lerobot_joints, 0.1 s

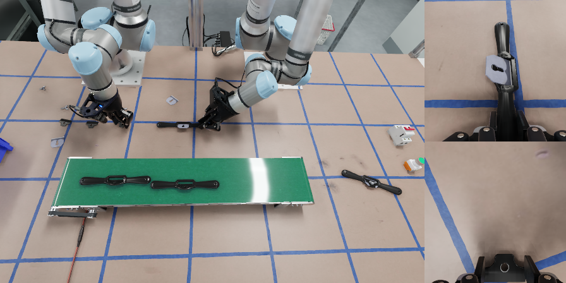R joints 82 -92 147 -146 -90 14, 330 -285 16, 0 0 -100, -38 -92 0, 43. L joints -95 -108 -145 -10 48 82, 330 26 19, -1 -67 -74, -100 1 0, 24. Camera 808 13 706, -50 7 -86, 3 100 6
{"right_j1.pos": 81.9, "right_j2.pos": -92.0, "right_j3.pos": 146.8, "right_j4.pos": -145.8, "right_j5.pos": -90.0, "right_j6.pos": 14.1, "right_grip.pos": 50, "left_j1.pos": -95.1, "left_j2.pos": -107.7, "left_j3.pos": -145.1, "left_j4.pos": -10.4, "left_j5.pos": 47.7, "left_j6.pos": 82.0, "left_grip.pos": 28}

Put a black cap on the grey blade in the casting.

{"right_j1.pos": 88.4, "right_j2.pos": -98.7, "right_j3.pos": 148.5, "right_j4.pos": -146.8, "right_j5.pos": -90.0, "right_j6.pos": 17.0, "right_grip.pos": 4, "left_j1.pos": -95.1, "left_j2.pos": -107.7, "left_j3.pos": -145.1, "left_j4.pos": -10.4, "left_j5.pos": 47.7, "left_j6.pos": 82.0, "left_grip.pos": 0}
